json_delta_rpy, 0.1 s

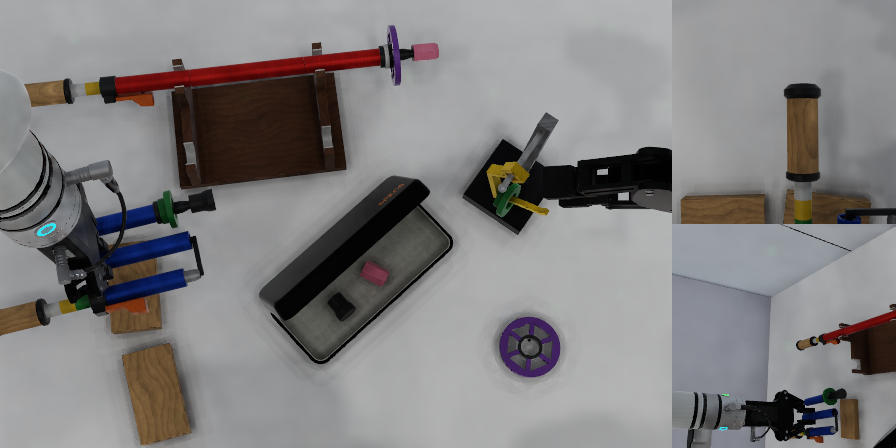R 315 -152 297, 24 84 -49, 0 -50 -87, 24. L 369 178 101, -3 -4 -100, 100 7 -3, 15. Camera 152 22 924, 25 -4 -97, -16 -99 0

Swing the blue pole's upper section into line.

{"right": {"position": {"x": 4.9, "y": 6.8, "z": -1.2}, "rotation": {"roll": 0.0, "pitch": 0.0, "yaw": 0.5}, "grip": 0.38}, "left": {"position": {"x": 2.4, "y": -7.0, "z": 7.6}, "rotation": {"roll": -1.2, "pitch": 0.9, "yaw": 4.1}, "grip": 0.00}}
